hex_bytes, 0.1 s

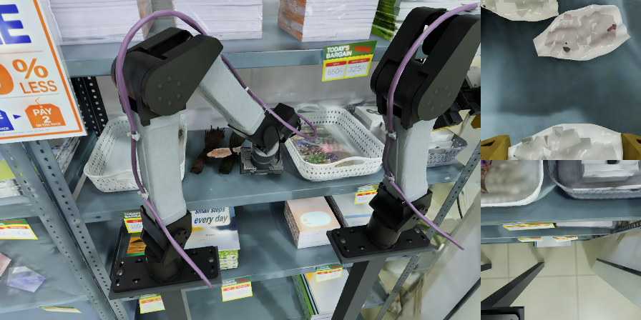R 462 294 536, -7 88 47, 99 1 14, 93. L 52 477 624, -1 79 61, 100 -2 5, 55. Camera 521, 0 59 81, 100 0 0

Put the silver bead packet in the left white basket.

80080080080080080000086675D7C482985B7D774A
